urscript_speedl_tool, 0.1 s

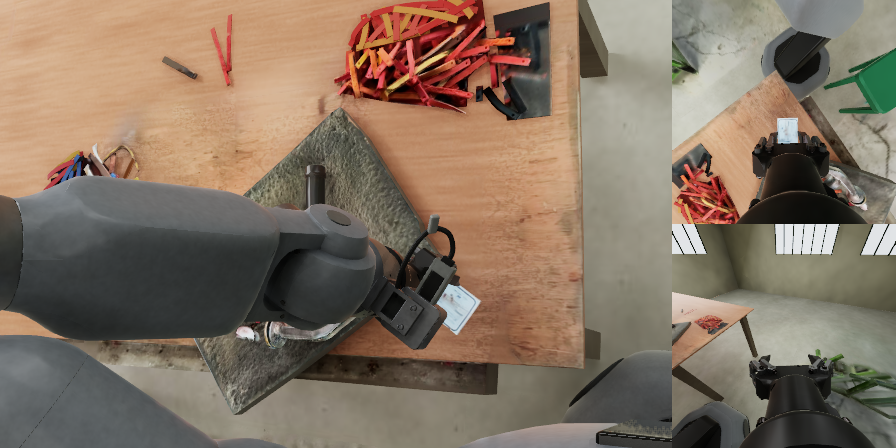R 428 620 126, -24 59 78, 95 -2 31, 90. L -300 821 90, 1 100 -1, -62 -1 -79, 48. Camera 874, -46 86 20, 88 47 0

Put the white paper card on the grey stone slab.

speedl(in_tool([0.000, 0.000, 0.000, 0.00, 0.00, 0.00]), a=5) # right
rq_move(0) # right
speedl(in_tool([-0.097, -0.043, 0.003, -0.02, 0.01, -0.69]), a=5) # left
rq_move(134) # left
